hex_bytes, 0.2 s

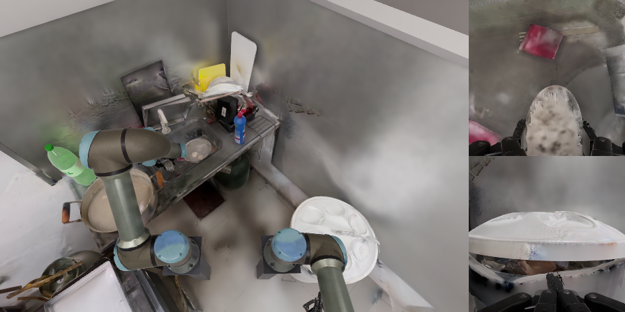R 398 1248 19, 41 5 91, 91 -1 -41, 0. L -414 1187 702, 10 99 -3, -84 7 -53, 55. Camera 1099, -1 84 54, 100 1 0

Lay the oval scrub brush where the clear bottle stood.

800800800800800800FF78338066A37F880A7FED27
